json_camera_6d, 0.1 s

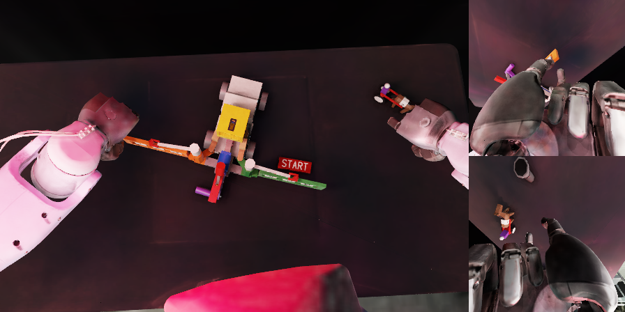R 377 -42 874, 28 3 96, 48 86 -17, 37, tips -54 -66 200, -50 -112 201, -28 -75 101, -8 -76 93, 11 -84 84. L -230 -43 838, -20 13 97, 23 -96 18, 16, tips -45 82 193, -44 106 191, -28 79 97, -7 80 91, 12 87 82. Camera 946, 0 -20 -98
{"right": {"position": [0.377, -0.042, 0.874], "rotation": [0.829, -0.510, -0.228, 0.483, 0.859, -0.166], "gripper": 0.037, "thumb": [-0.054, -0.066, 0.200], "index": [-0.050, -0.112, 0.201], "middle": [-0.028, -0.075, 0.101], "ring": [-0.008, -0.076, 0.093], "little": [0.011, -0.084, 0.084]}, "left": {"position": [-0.230, -0.043, 0.838], "rotation": [-0.953, -0.259, -0.158, 0.231, -0.956, 0.179], "gripper": 0.016, "thumb": [-0.045, 0.082, 0.193], "index": [-0.044, 0.106, 0.191], "middle": [-0.028, 0.079, 0.097], "ring": [-0.007, 0.080, 0.091], "little": [0.012, 0.087, 0.082]}}

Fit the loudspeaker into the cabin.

{"right": {"position": [0.390, -0.040, 0.879], "rotation": [0.843, -0.488, -0.226, 0.460, 0.872, -0.167], "gripper": 0.036, "thumb": [-0.054, -0.066, 0.200], "index": [-0.050, -0.112, 0.201], "middle": [-0.028, -0.075, 0.101], "ring": [-0.008, -0.076, 0.093], "little": [0.011, -0.084, 0.084]}, "left": {"position": [-0.230, -0.044, 0.838], "rotation": [-0.953, -0.260, -0.158, 0.231, -0.956, 0.180], "gripper": 0.018, "thumb": [-0.045, 0.083, 0.193], "index": [-0.044, 0.106, 0.191], "middle": [-0.028, 0.079, 0.096], "ring": [-0.007, 0.080, 0.091], "little": [0.012, 0.087, 0.082]}}
